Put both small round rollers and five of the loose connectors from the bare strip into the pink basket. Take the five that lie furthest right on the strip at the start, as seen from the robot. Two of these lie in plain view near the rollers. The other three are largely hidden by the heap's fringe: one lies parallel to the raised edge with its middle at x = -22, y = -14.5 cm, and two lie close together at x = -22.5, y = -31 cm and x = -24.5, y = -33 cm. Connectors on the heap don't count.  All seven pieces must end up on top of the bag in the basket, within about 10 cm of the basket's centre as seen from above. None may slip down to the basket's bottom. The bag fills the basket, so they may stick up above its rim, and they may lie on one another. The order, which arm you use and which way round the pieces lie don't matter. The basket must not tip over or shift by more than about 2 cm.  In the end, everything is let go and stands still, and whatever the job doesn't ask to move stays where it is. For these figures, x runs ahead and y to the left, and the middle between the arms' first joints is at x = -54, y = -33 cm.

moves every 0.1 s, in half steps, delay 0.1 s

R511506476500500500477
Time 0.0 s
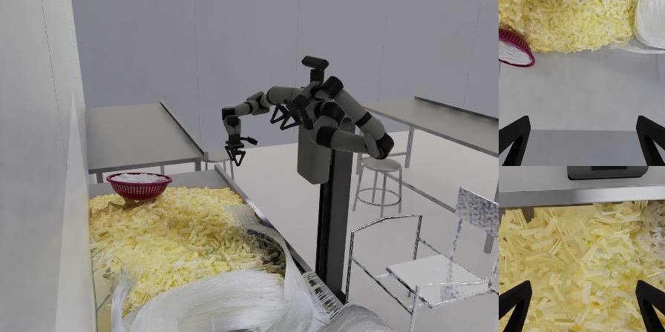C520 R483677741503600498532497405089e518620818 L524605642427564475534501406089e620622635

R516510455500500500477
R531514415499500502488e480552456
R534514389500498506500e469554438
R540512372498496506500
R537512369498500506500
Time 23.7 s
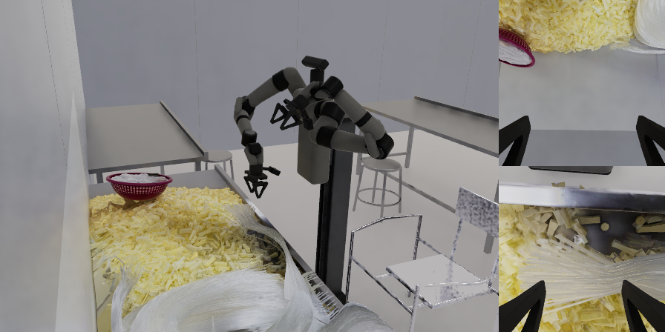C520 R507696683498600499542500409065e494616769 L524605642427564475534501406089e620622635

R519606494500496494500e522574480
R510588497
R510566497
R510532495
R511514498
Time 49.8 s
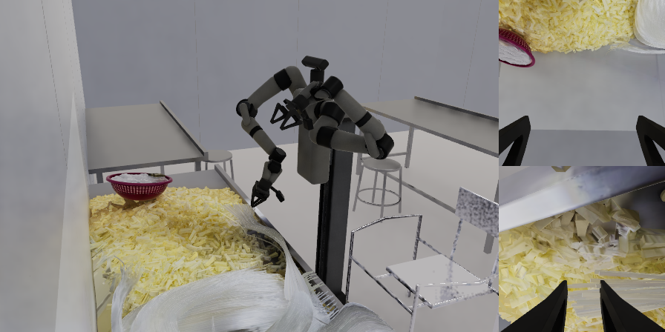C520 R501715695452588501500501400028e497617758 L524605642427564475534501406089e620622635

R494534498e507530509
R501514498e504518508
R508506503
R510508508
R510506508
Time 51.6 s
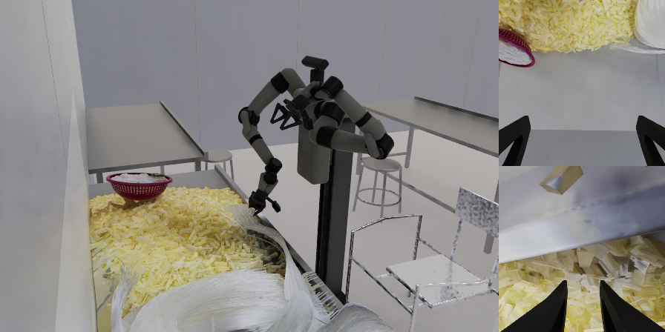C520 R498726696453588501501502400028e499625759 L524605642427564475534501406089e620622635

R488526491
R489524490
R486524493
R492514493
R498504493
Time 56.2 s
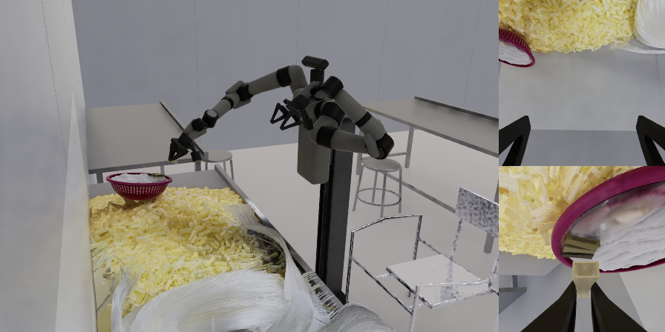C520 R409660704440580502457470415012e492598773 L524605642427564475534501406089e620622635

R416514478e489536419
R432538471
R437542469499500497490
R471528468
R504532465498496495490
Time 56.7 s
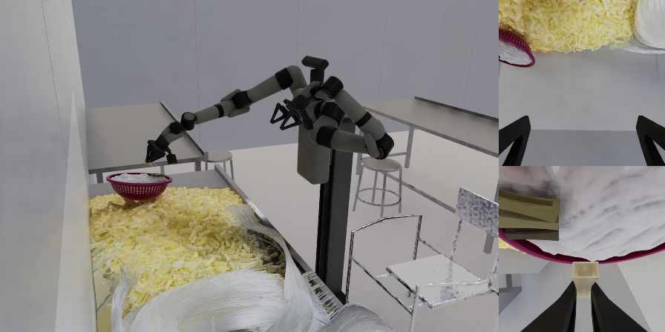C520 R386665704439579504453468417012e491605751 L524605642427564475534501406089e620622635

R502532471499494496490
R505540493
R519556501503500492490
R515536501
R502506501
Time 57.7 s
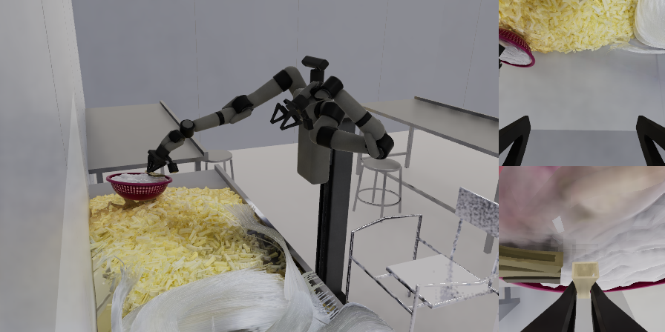C520 R388673700442581503455470416012e492608744 L524605642427564475534501406089e620622635

hold
hold
hold
hold
R500500500500500500523
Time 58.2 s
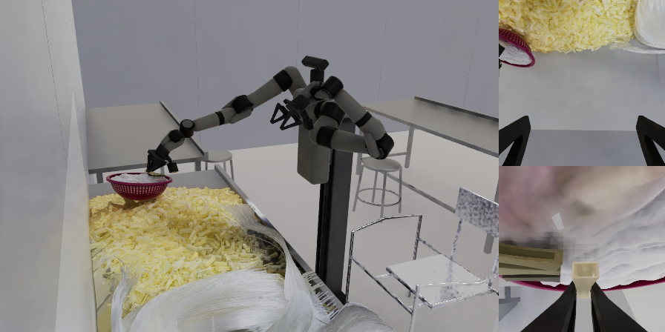C520 R388673700442581503455470416012e492608744 L524605642427564475534501406089e620622635

R500500500500500500523
R500498500500500500519
hold
hold
hold
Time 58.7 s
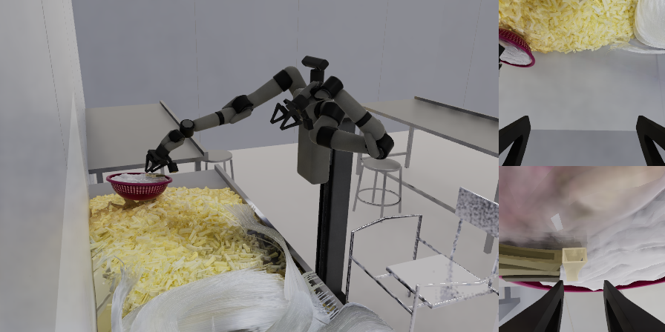C520 R388673700442581502455470416034e492608744 L524605642427564475534501406089e620622635

hold
R494486498499500502500
R491474497499500504500
R487464495498500506500
R488460493498500506500
R492476497
R495490502
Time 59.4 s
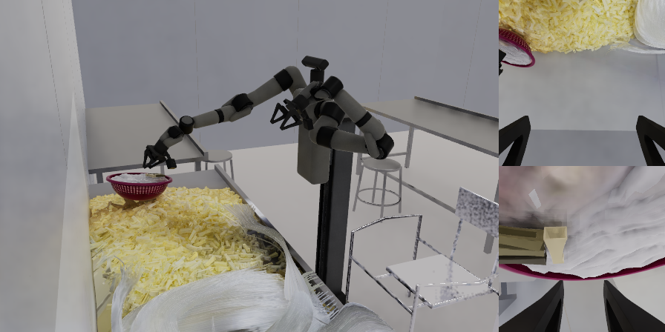C520 R386666698439579501456467416034e492606743 L524605642427564475534501406089e620622635

R499500504
hold
R499504504
R499502504
R500502500
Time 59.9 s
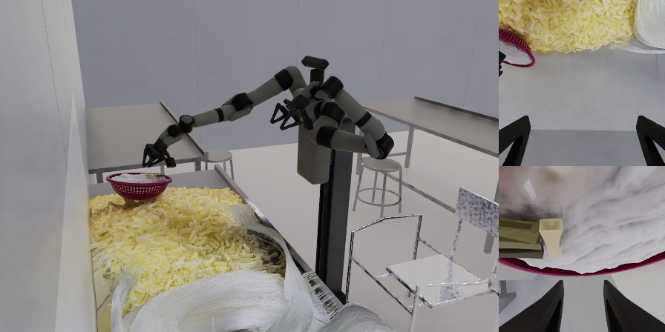C520 R386666699439579501456467417034e492606744 L524605642427564475534501406089e620622635

hold
hold
R502504501
hold
hold
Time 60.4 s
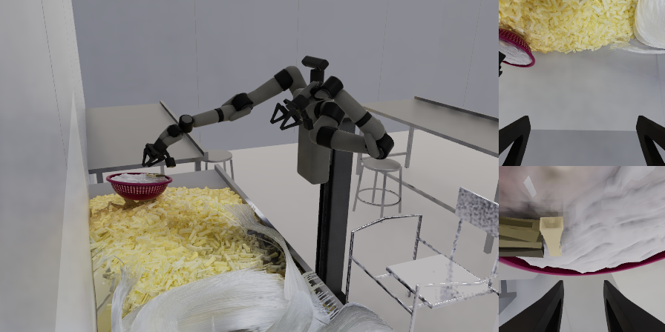C520 R386666699439579501456467416034e492605744 L524605642427564475534501406089e620622635

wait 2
R512488490497496501500
R519486505499500502500
R519460524499504508500
R539438540499504508500e496442609
R571440539499500502500e499440632
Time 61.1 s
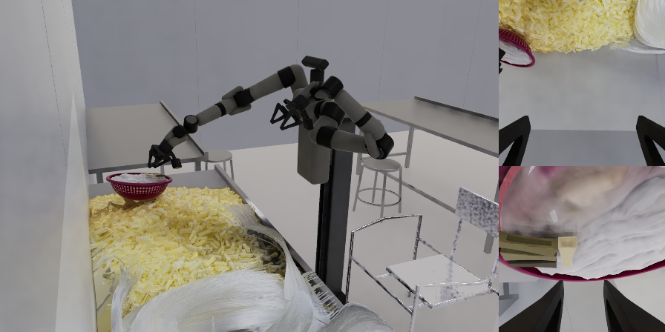C520 R395664698439579500457467416034e493597752 L524605642427564475534501406089e620622635

R605462540503500491500
R618482543505500485500
R620508527505498485500
R620526510505498485500
R623542502505498485500
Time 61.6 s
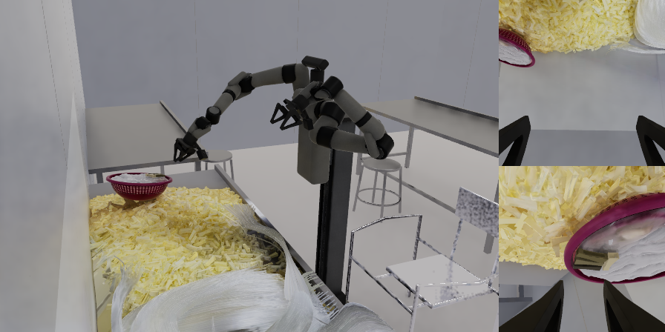C520 R423663704448585501456474414034e495587773 L524605642427564475534501406089e620622635

R626544499505496485500e505508527
R624542498505496485500e502514524
R620548503506498483500
R626556503507496481500
R628554498506496483500
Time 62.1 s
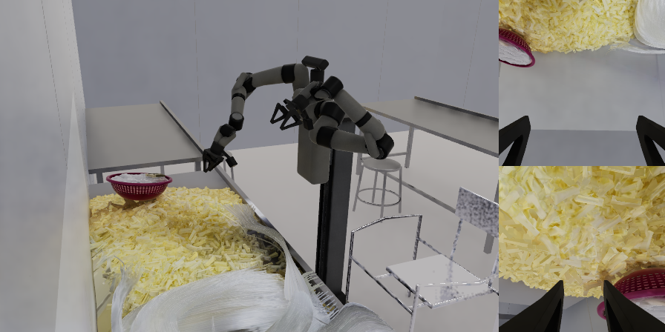C520 R459676703462592504457486411034e496589777 L524605642427564475534501406089e620622635

R631552497506496483500
R635552492505494481500
R633552491504494482500e492550480
R631556492504496482500e492558474
R611580494504496484500
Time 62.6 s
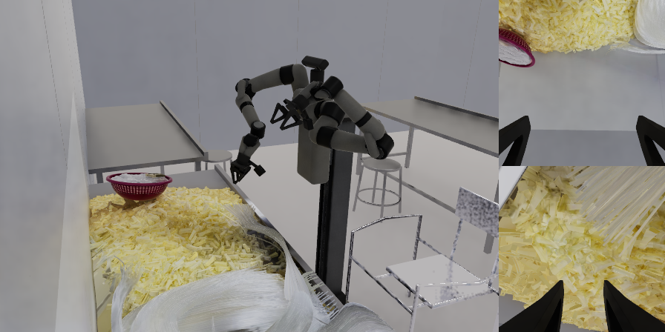C520 R488688702474596507459495409034e495596774 L524605642427564475534501406089e620622635

R586596493505496487500
R538608495502498494500
R504610495
R489590500
R494572504
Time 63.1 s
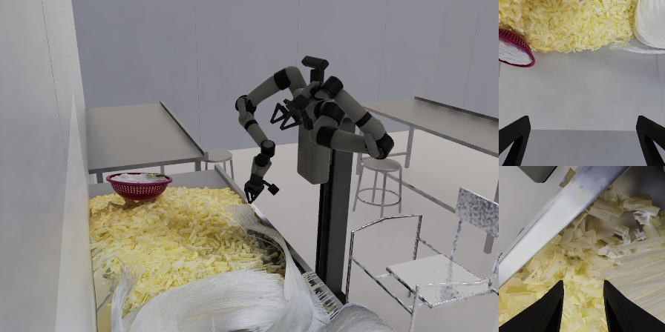C520 R501714702481598510459502409034e495614767 L524605642427564475534501406089e620622635

R498536495
R500512494e504516506
R498500493e502508507
hold
hold
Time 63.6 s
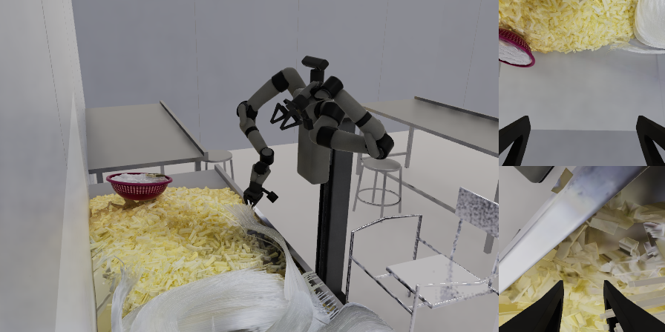C520 R500719702481598509461500408034e497620767 L524605642427564475534501406089e620622635

hold
hold
R495518502
R492536504
R487546506
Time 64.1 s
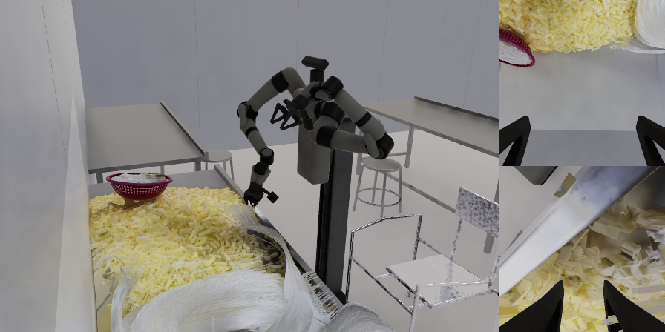C520 R501721702482598509461502408034e497621767 L524605642427564475534501406089e620622635

R487542502
R489532494
R492528493
R491526495
R491526495
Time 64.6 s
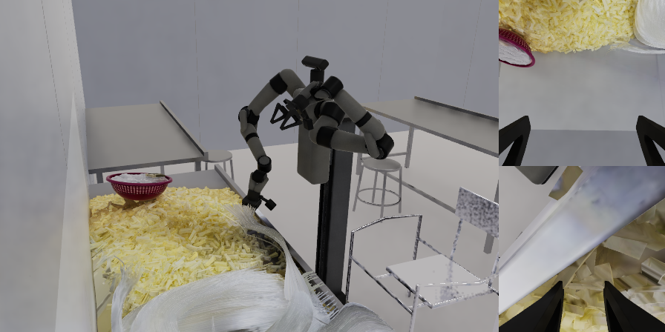C520 R499730704482598510460503408034e499626767 L524605642427564475534501406089e620622635

R493516495
R496504492
R495500492
R496500492
R496500492
R496500494
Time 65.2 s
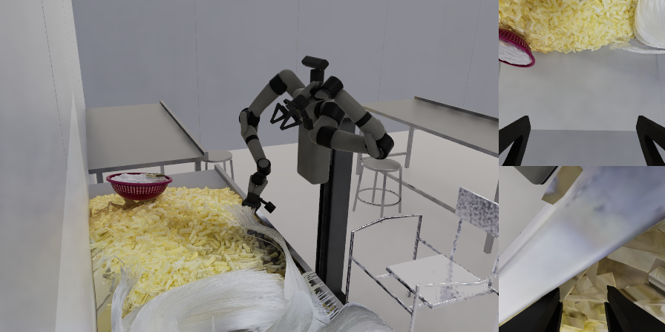C520 R499733704482598510461502408034e499628766 L524605642427564475534501406089e620622635

R495500496
R496500499
hold
hold
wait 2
R498500499498500499474
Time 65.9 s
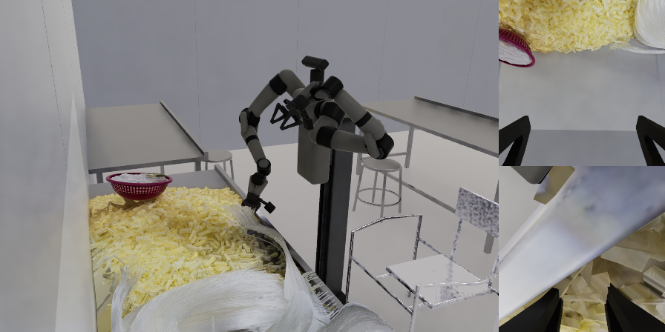C520 R498733704482598509461501408034e499628766 L524605642427564475534501406089e620622635

R498500499498500499474
R502500501500500500486
R503500503501500498494
R501500503501500498494
R501502503502500501494
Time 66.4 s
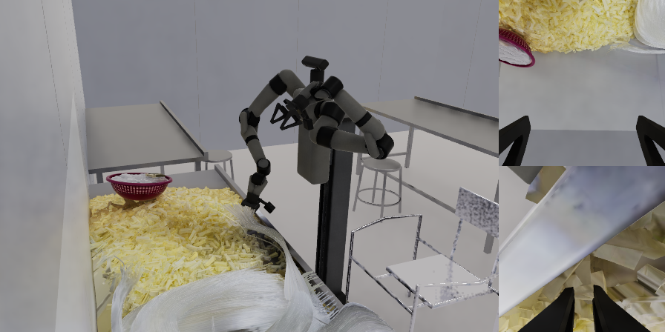C520 R498733703481598508461500408014e499628766 L524605642427564475534501406089e620622635

hold
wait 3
R504476499
R509452499
R513416494
R506394494
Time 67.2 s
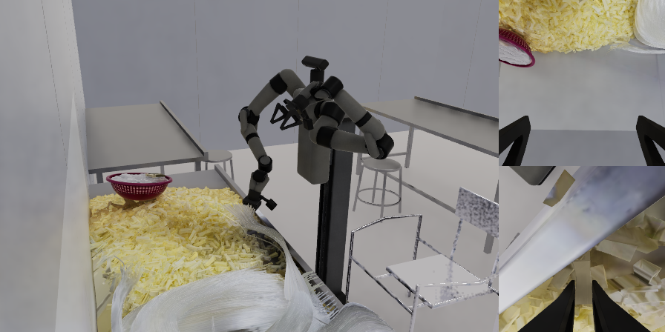C520 R500727702482598508461500408014e498624767 L524605642427564475534501406089e620622635

R500376500
R497366501
R463370502498502506490
R430378498491502512490e499420549
R389406500489502517490e505440555
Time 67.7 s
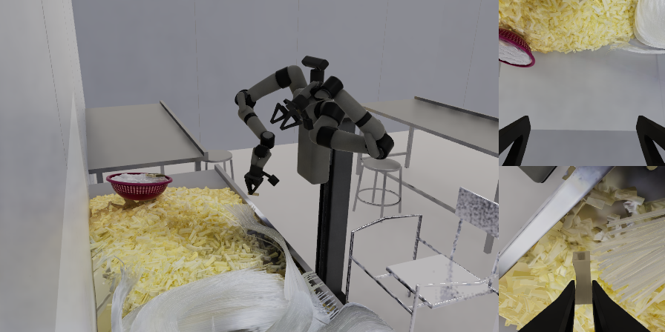C520 R496693700479598505460496408014e495605773 L524605642427564475534501406089e620622635

R379434505489502517490
R368448505487502519490
R363450501486502520490
R365450502486502520490
R368448499484502520490
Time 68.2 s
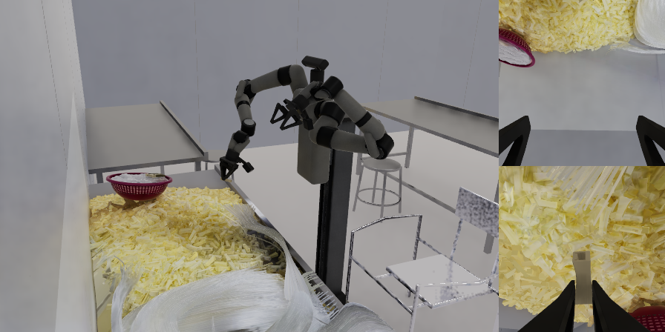C520 R468681700466594496461482410014e496596782 L524605642427564475534501406089e620622635

R368446499484502520490
R368448499487502519490
R373452498487502519490e495516502
R372450496485502518490e492522497
R378460496486500516490
